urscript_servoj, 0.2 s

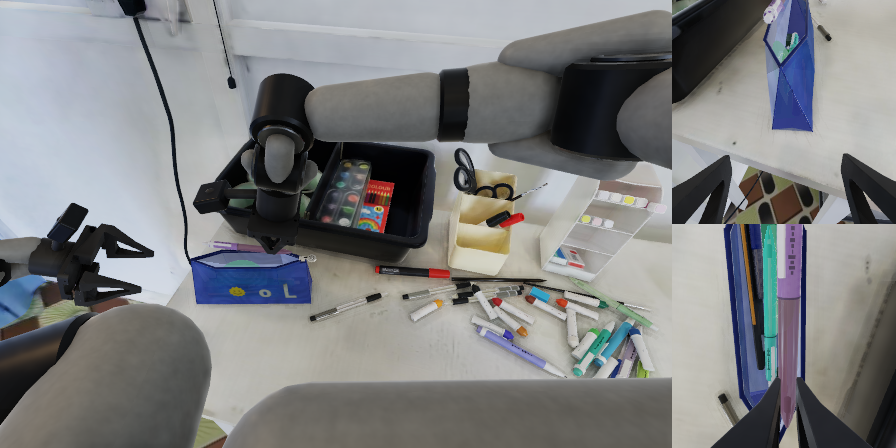R joints -74 1 -75 -90 51 68 -21, 409 164 103, 2 22 -98, 100 -3 2, 9. L joints 21 87 11 -87 62 -32 -94, 388 382 71, 9 -91 -40, -100 -10 0, 69. Torso joints 680. Base. Camera 63 61 512, 69 0 -72, -1 -100 -1
servoj([-1.2866, 0.0097, -1.3103, -1.5653, 0.8891, 1.1866, -0.3705]) # right
rq_move(229) # right
servoj([0.3659, 1.5099, 0.1846, -1.5162, 1.0746, -0.5572, -1.6439]) # left
rq_move(60) # left
set_torso([0.680])
set_base([0.000, 0.000, 0.0000])

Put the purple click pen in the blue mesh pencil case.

servoj([-1.2719, -0.0417, -1.3226, -1.5243, 0.8692, 1.1746, -0.3705]) # right
rq_move(255) # right
rq_move(57) # left
